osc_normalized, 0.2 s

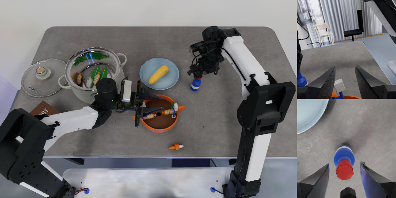R 452 -227 107, 14 7 -99, 40 -91 -1, 42. L 273 -41 191, -5 -100 -3, -99 5 -14, 29. Camera -3 3 739, 47 0 -88, -2 -100 0

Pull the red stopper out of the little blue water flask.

[-0.003, 0.001, -0.007, -0.002, -0.006, 0.002, 1.00, 0.000, 0.000, 0.000, 0.000, 0.000, 0.000, -0.35]
